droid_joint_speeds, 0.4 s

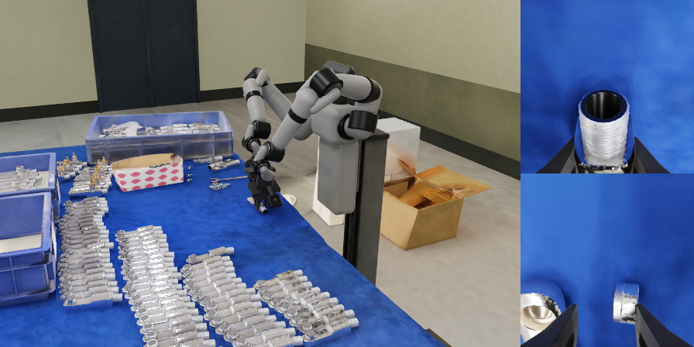R joints 41 159 89 -140 -74 -50 16, 281 -33 34, -1 10 -99, -100 -3 1, 32. L joints -109 24 -127 -101 -107 -9 20, 317 70 23, 2 -29 -96, 100 7 0, 28. Camera 910 1703 780, -32 -88 -34, -94 34 0

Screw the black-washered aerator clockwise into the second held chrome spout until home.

[0.00, 0.00, 0.00, 0.00, 0.00, 0.00, 0.00, 0.65, 0.00, 0.00, 0.00, 0.00, 0.01, 0.00, -0.01, 0.83]
